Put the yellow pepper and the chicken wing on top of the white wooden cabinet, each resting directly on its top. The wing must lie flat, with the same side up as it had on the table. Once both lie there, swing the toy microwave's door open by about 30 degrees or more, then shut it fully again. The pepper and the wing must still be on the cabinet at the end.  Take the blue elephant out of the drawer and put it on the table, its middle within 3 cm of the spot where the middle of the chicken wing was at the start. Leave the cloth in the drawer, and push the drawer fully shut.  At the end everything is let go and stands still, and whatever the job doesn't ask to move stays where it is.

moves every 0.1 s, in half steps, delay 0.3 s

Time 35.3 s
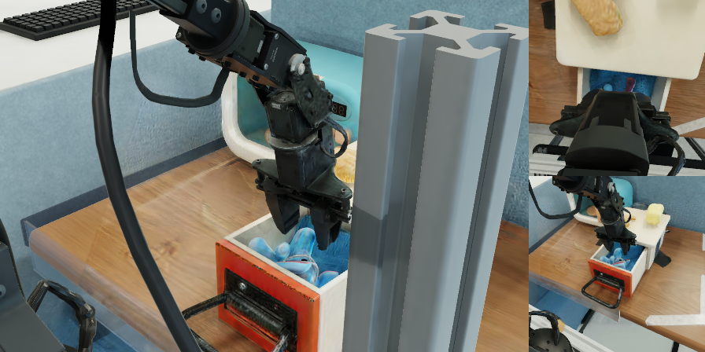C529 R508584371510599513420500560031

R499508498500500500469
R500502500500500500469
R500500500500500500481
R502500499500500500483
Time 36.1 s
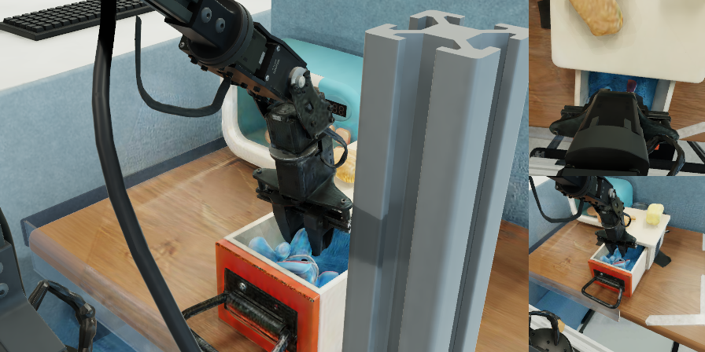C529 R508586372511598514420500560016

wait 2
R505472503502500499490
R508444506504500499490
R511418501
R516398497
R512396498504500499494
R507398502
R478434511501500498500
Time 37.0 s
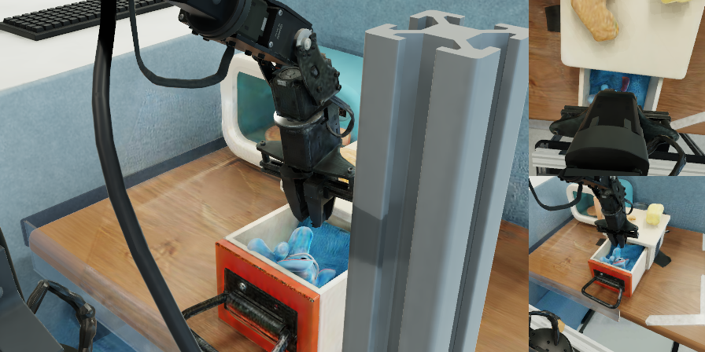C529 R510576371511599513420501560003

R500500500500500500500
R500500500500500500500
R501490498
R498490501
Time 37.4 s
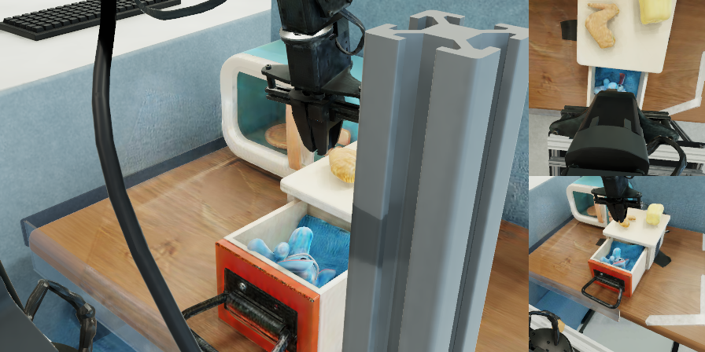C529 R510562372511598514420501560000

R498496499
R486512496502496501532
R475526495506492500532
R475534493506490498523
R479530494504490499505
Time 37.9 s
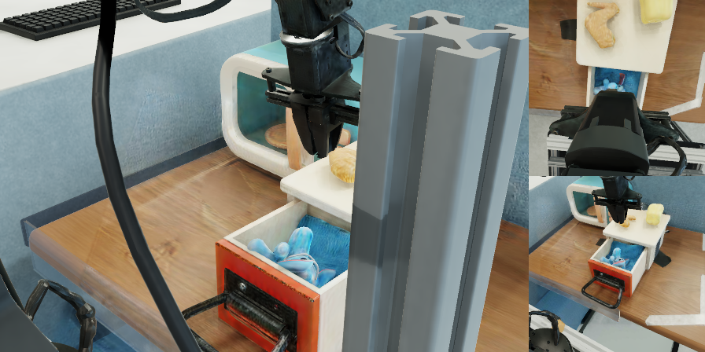C529 R510563371511598514420501561004

R484526496504492499500
R488520495504494499500
R489510499504494499500
R494508502
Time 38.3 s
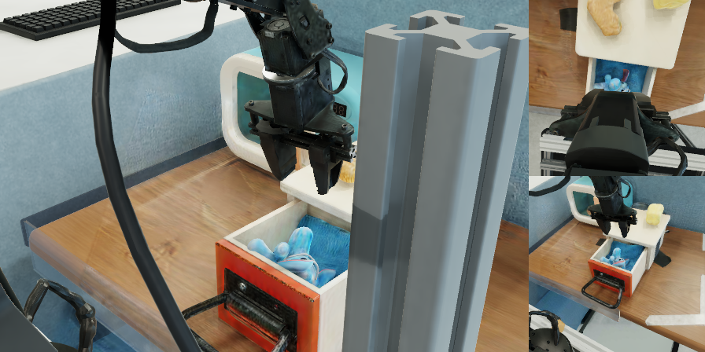C529 R507569370512598516418501557031

R497510505
R497512503501498502500
R497514503
R497516503
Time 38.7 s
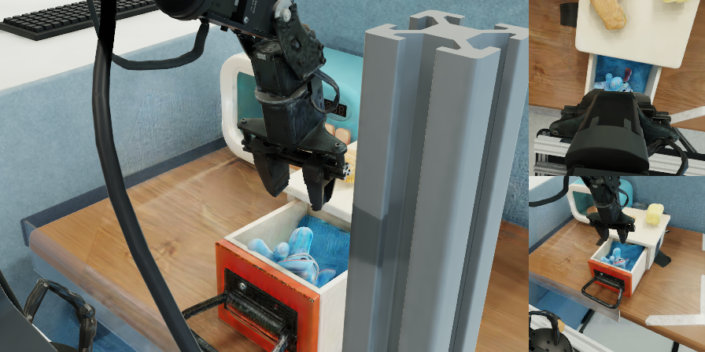C529 R506572369512598517417501555031

R497514503
R497506503
R497502503
hold
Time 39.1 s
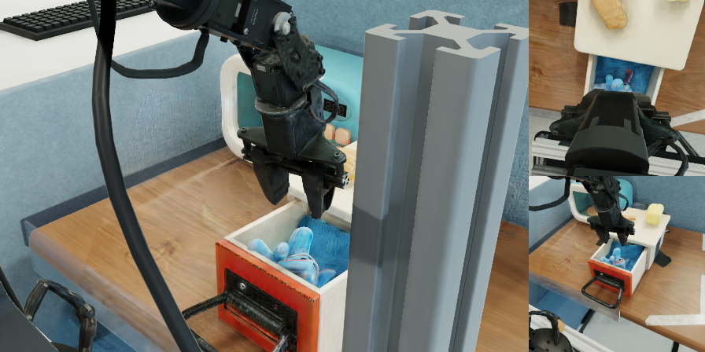C529 R506575370512598518416500555031

hold
hold
hold
hold
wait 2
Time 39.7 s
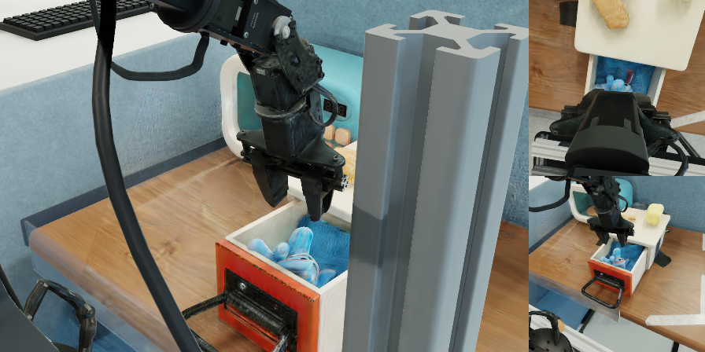C529 R506575370512598518416500555031

hold
R504514501498500499500
R508526500
R506522498
R504520499496500499500
R506520500
R504522501
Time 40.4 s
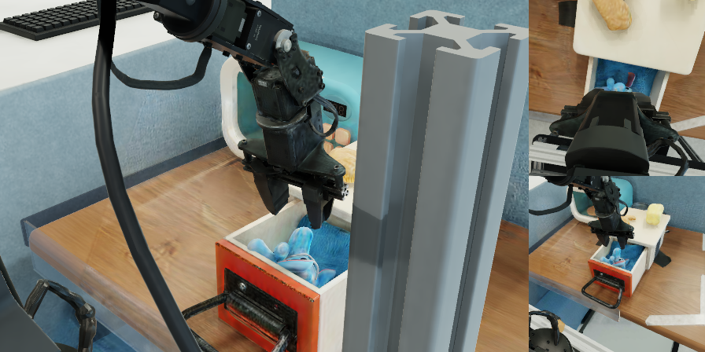C529 R506578371511598518416500554031

R502518501
R504516501
R504508499
R504510499
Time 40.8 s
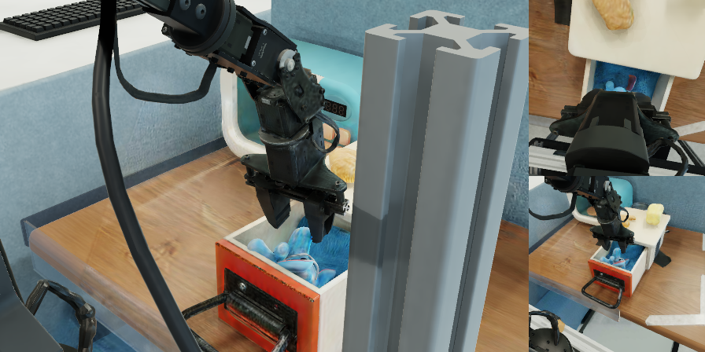C529 R506582371511598517416500554031

R504512501
R504514499
R502506499500502500469
R501502498499502498469
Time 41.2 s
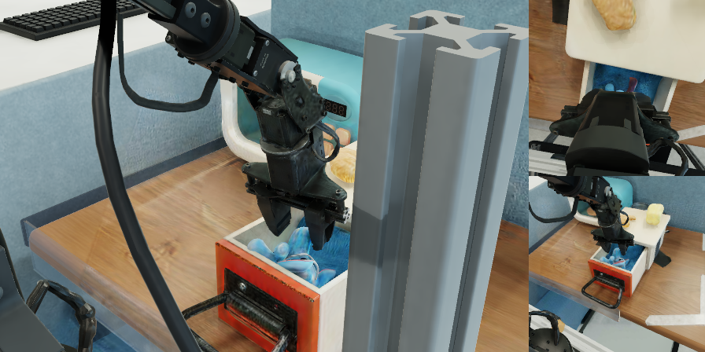C529 R507584372511598517415500553031

R501500498499502498481
R501500498500502500483
R501500498498502501484
R501500498498500501484
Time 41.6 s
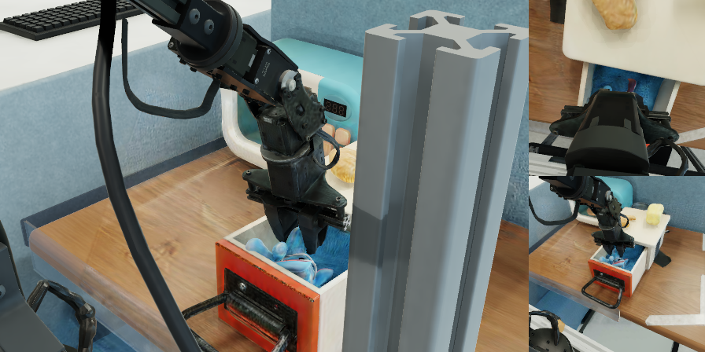C529 R507585372511598517415500553017

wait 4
R507472502502502499490
R514444504506502498490
R515418500
R518400497
R513396502
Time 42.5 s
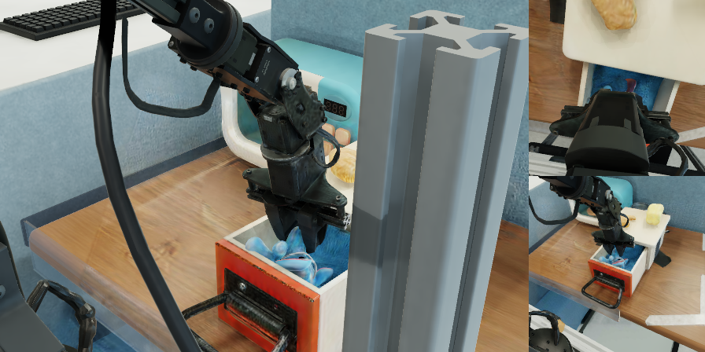C529 R507584372511598517415500553016

R507398502
R477436513502500499490
R452472521499498498490
R438498529
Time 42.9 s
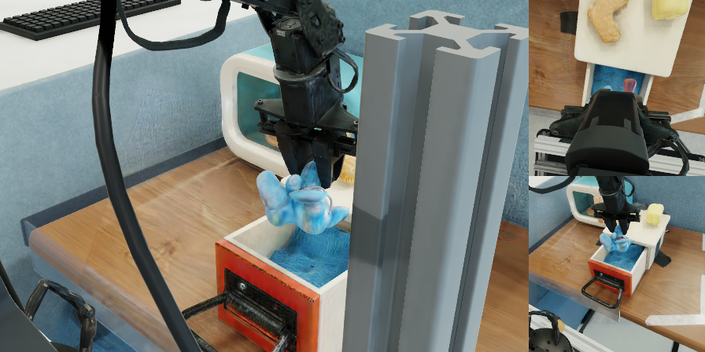C529 R509566371512598516416501554016

R438506531501496498490
R438524529
R439532527498498501490
R444534528
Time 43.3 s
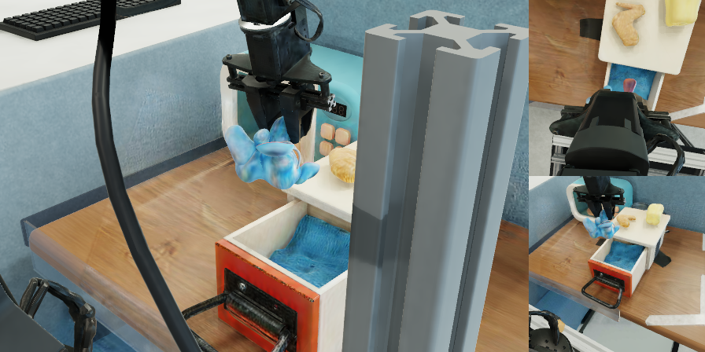C529 R501561376512598517416501555016

R446536527
R446540527
R447542526
R449546524
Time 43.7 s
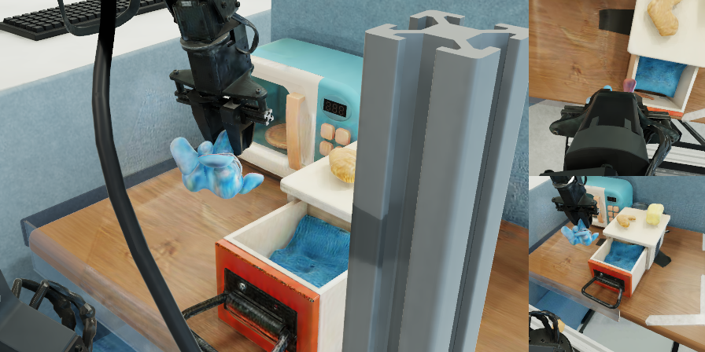C529 R490567381512598517417500555016

R450548522499496498490
R452550521
R454552520
R462550518
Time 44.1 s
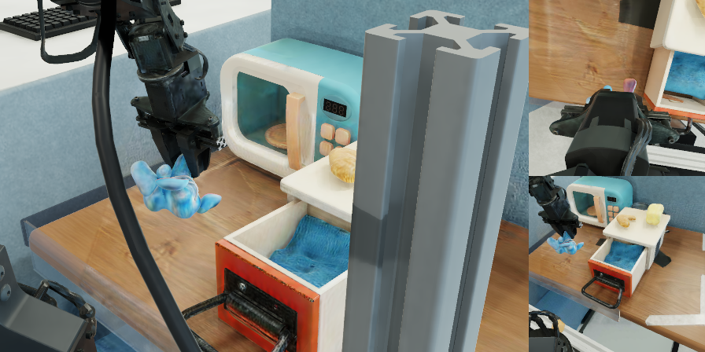C529 R480575385512598517417501555016

R468544512
R476538510
R485522507
R490520503
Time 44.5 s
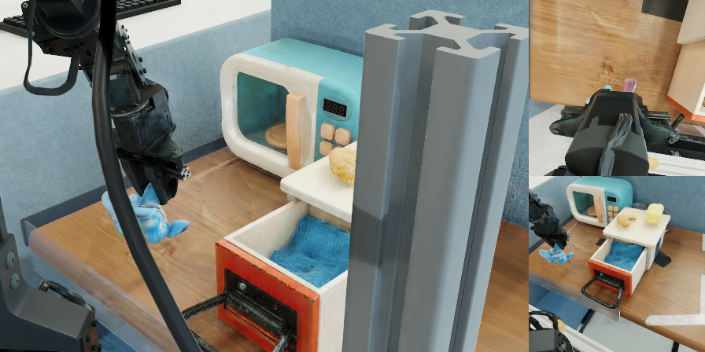C529 R472584389512598517416501555016

R492520502
R490522503
R492518502
R494512502
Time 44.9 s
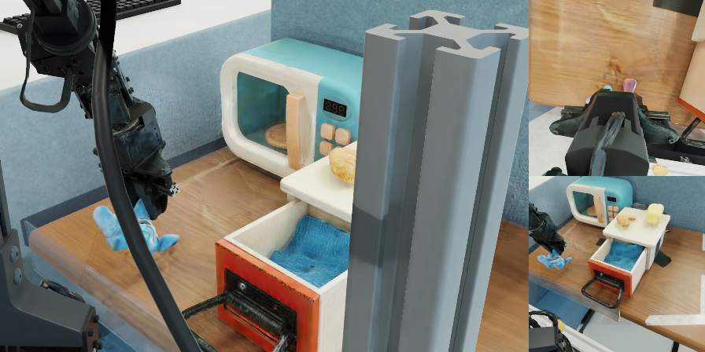C529 R470589390512598516416502554016

R496512501
R497514503
R498518501
R498514501
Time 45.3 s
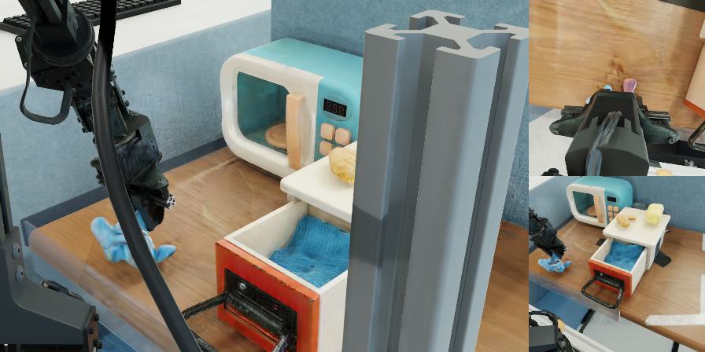C529 R469592391512598516416502554016

R498506499
hold
hold
hold
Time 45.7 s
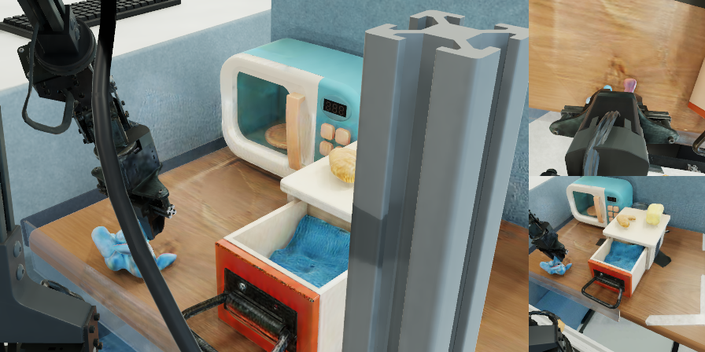C529 R469595391512598516416502554016

R498500501502498501517
R498500501502498501517
R499474504502500501514
R499448509
R510438486503500497500
R522440468506500494500
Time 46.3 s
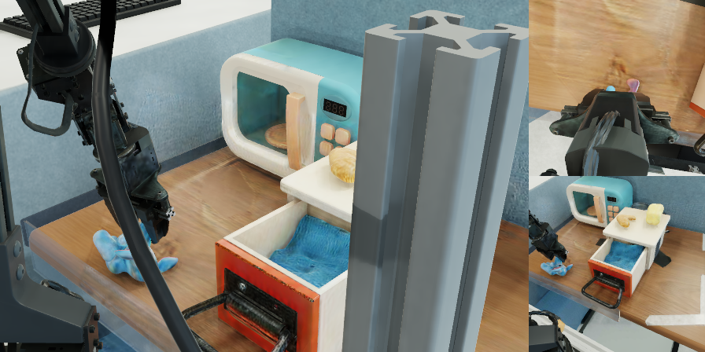C529 R468595391512598517416501554031

R526456454512502492500
R527472446515504493500
R531480443514504492500
R531480444516506491500
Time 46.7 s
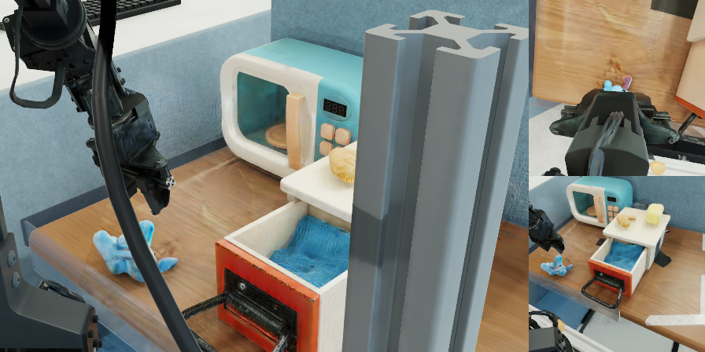C529 R470585388514597521415501553031

R531486444516504491468
R533490444516500491468
R535494443516502491482
R537496445514502492500
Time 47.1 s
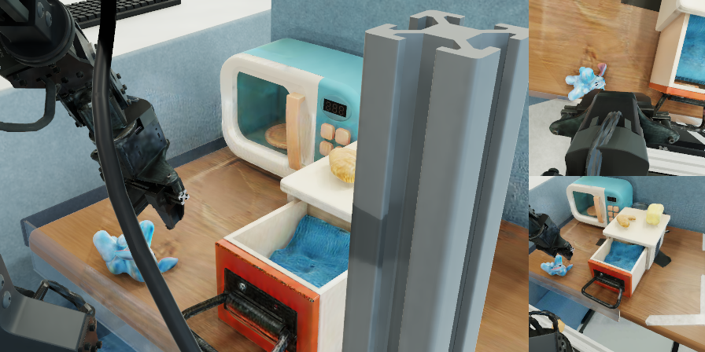C529 R475581376521594527416503555025

R538500447515504493500
R535504450515508495500
R522502468511508496500
R521508479508506498500
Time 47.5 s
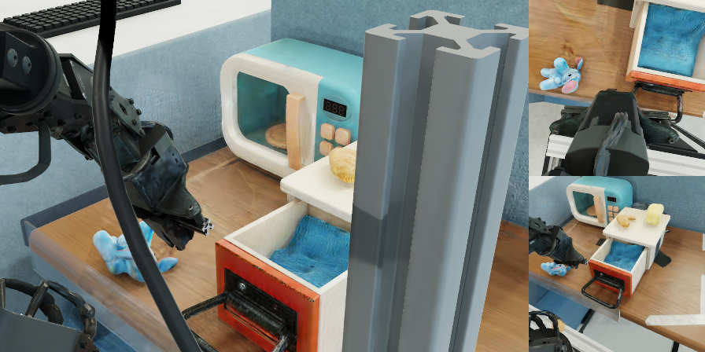C529 R482581365526589536416503555000

R523512485508502498500
R523514480506506498500
R521510485504504499500
R515508489504504499500
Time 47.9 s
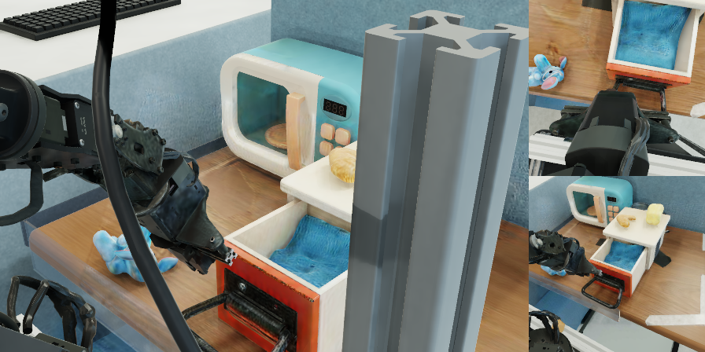C529 R487583359529586541417501556000

R513508494501504498500
R510512499
R511514503500500500500
R511514501499498498500
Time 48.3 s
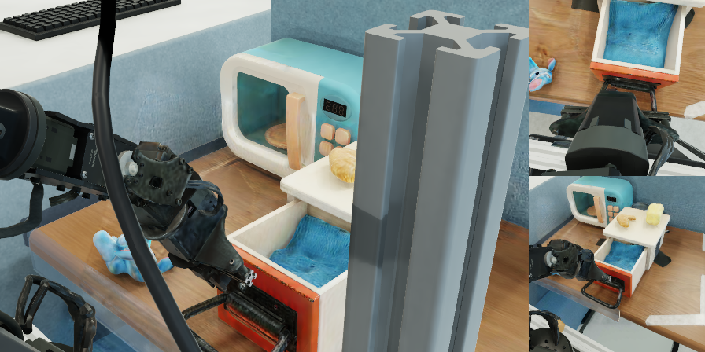C529 R490584357531584544418501558000

R508510500
R504506499
R504502499
hold
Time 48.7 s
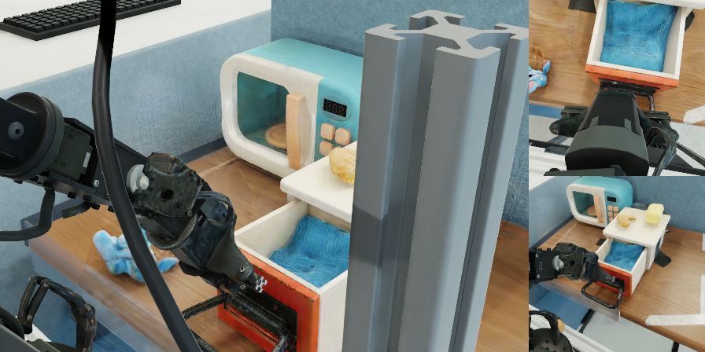C529 R492586358532584544418502557000

hold
hold
R518496518
R533490534504504499500
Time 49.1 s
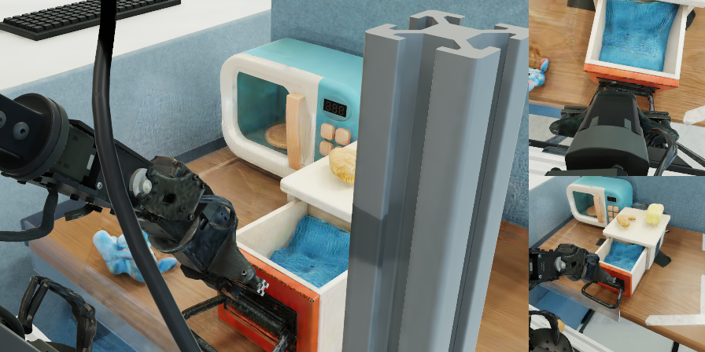C529 R492587358532584544417502556000

R544494543
R548496548
R553496551
R551496549
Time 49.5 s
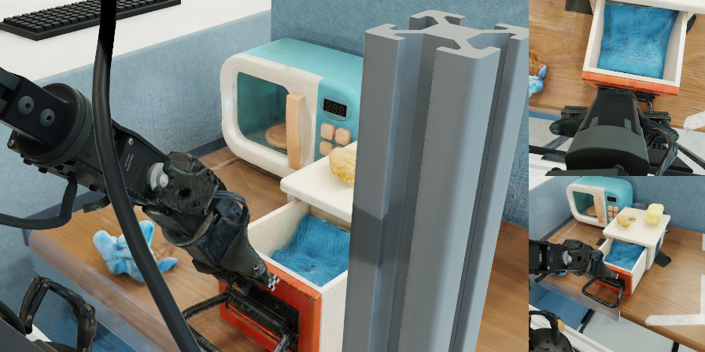C529 R495587361531585543418501557000

R535494531
R529496527
R532496530502502499500
R533496532
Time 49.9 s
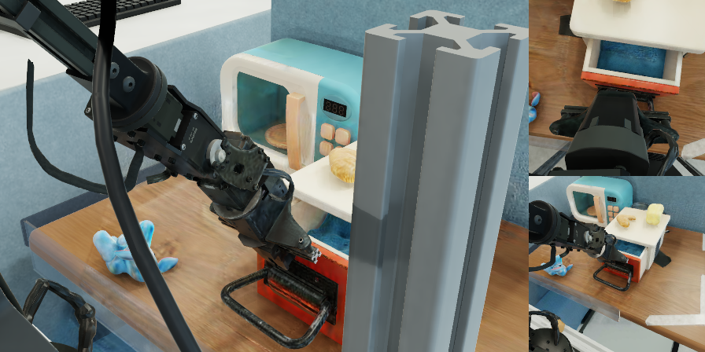C529 R504587369532585543418501557000

R522496518
R517496516
R518496518
R520496517
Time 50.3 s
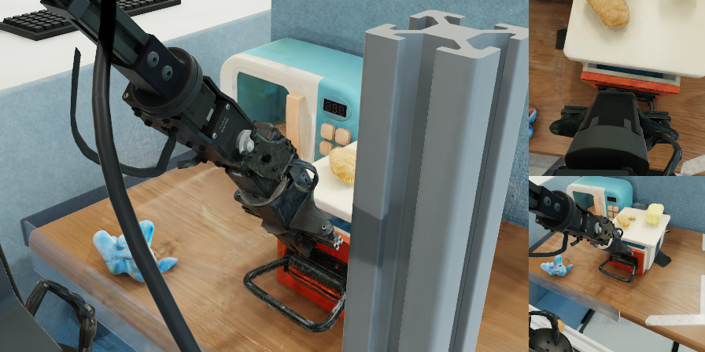C529 R508587374532585543419501558000

R517496516
R517496514
R517496514
R515494514
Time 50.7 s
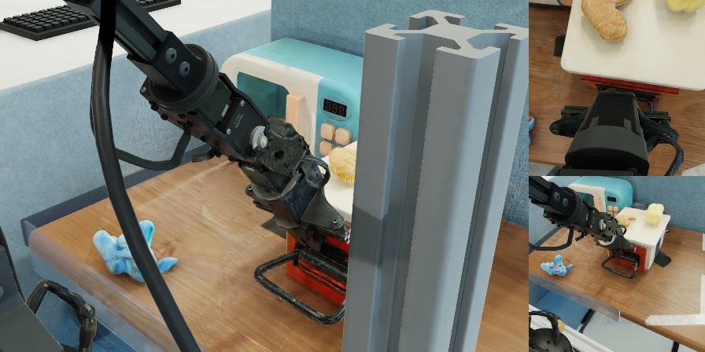C529 R511587376532584543419501558000

R511496509
R508496506
R507494504
R507494504
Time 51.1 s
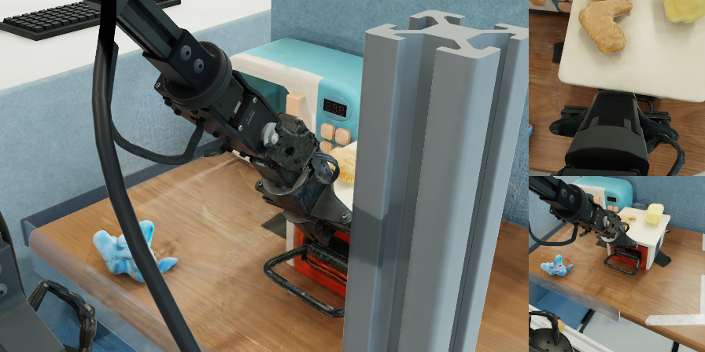C529 R512588378532584543419501558000

R506494505
R506496505
R506496505
R505496503
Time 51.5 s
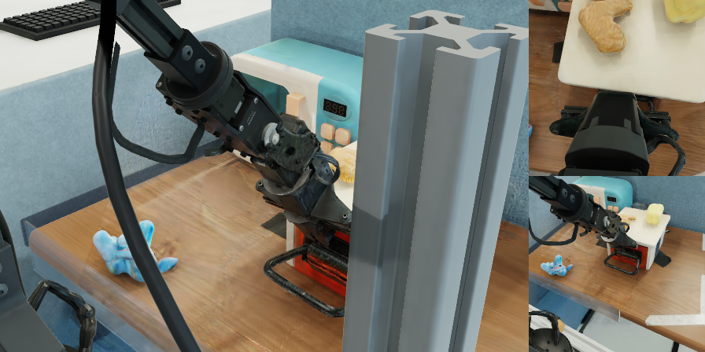C529 R513588378532584543419501558000

R505496503
R506496505
R486494488500498500500
R469492474
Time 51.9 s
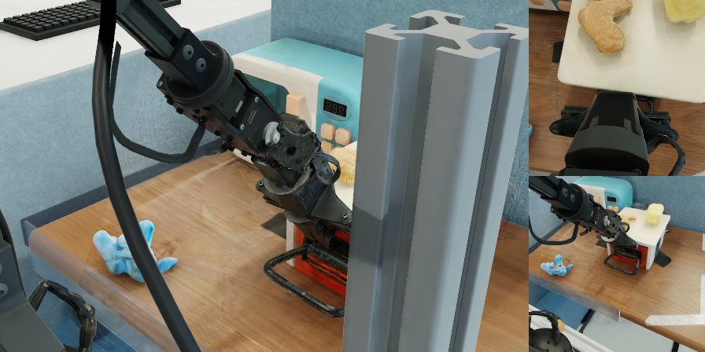C529 R513588378531585543419501558000

R460480464500498500540
R456472459498500501540
R467448468500500500540
R473430481502498499520
R483438491504498499507
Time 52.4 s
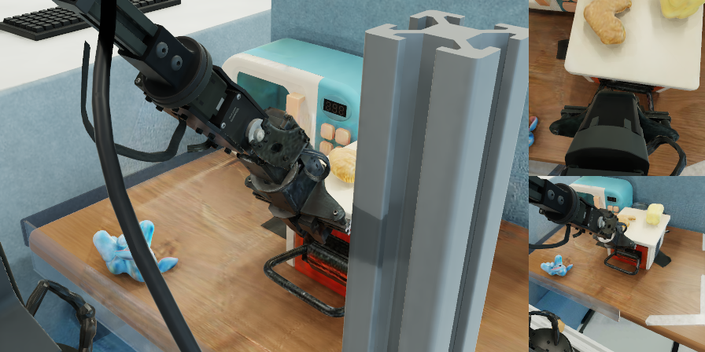C529 R510584375533583545419501558020

R489450497
R491476499
R494492500
R493502498
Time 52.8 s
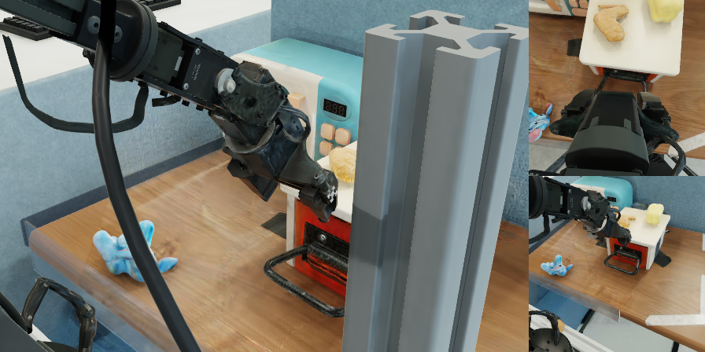C529 R506573370533583544419501559049

R493500498
R493502498
R493502498
R493502498
R496500499
hold
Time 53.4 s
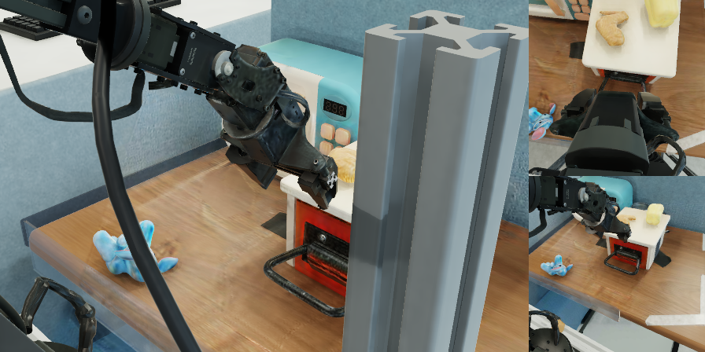C529 R506571371534583545419501559049

hold
hold
hold
hold
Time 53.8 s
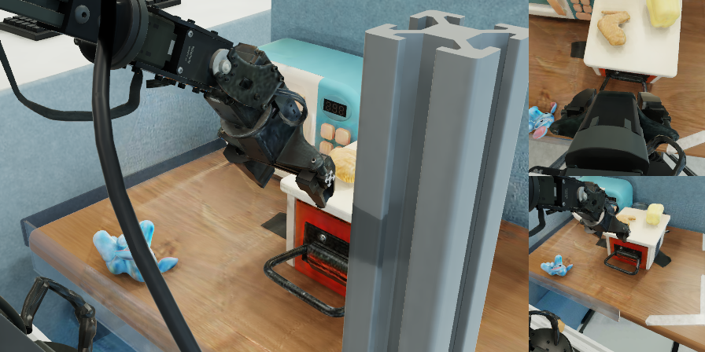C529 R505571371533583545419501558049

hold
hold
hold
hold
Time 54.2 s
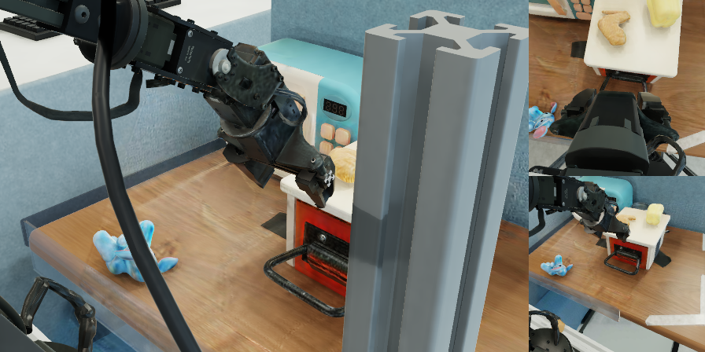C529 R505571371533583545419501558049

hold
hold
hold
hold
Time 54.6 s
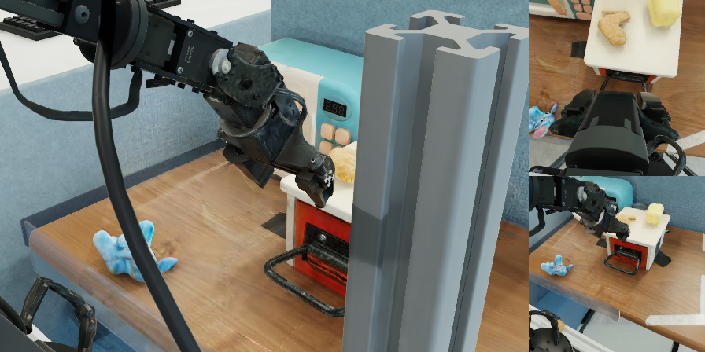C529 R505571371533583545419501558049

done
